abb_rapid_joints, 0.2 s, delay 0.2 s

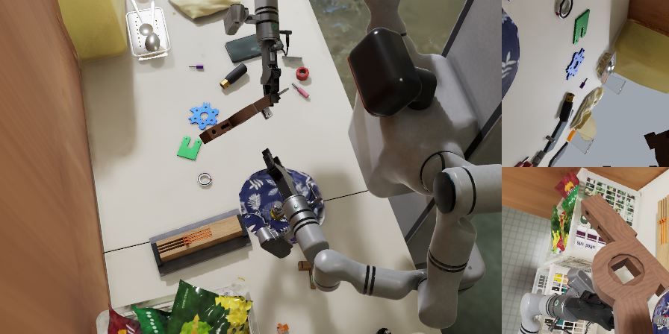R joints -113 -63 -70 -82 -115 102 253, 231 -186 254, 14 93 -34, 20 -36 -91, 30. L joints -6 -110 111 90 77 58 148, 258 -56 198, 12 -97 -23, 51 -14 85, 39. Camera 436 542 1385, -9 -44 -89, -98 21 0
T_ROB_R: MoveAbsJ [-112.7,-63.0,-70.2,-81.9,-115.2,102.1,252.8], vmax, fine, tool0;
T_ROB_R: g_MoveTo 30.0;
T_ROB_L: MoveAbsJ [-6.4,-109.6,111.4,89.9,76.9,58.3,147.8], vmax, fine, tool0;
T_ROB_L: g_MoveTo 39.1;

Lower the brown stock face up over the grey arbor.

T_ROB_R: MoveAbsJ [-112.4,-66.0,-68.9,-81.7,-113.6,106.9,269.5], vmax, fine, tool0;
T_ROB_R: g_MoveTo 0.0;
